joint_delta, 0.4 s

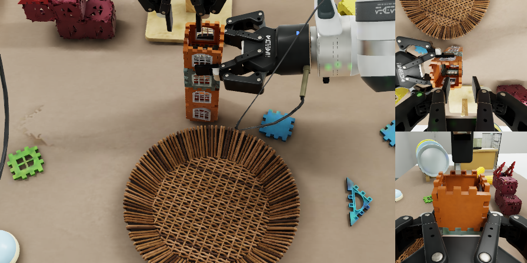R joints -3 20 21 -118 93 116 -138, 546 16 155, 3 98 -18, 100 -4 0, 54. L joints -15 16 -23 -88 6 105 146, 549 42 227, 1 -3 -100, 4 100 -3, 39. Camera -7 2 867, 50 2 -86, 4 -100 0

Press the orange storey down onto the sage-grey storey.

R500500500500500500500505 L463541501562531460459546
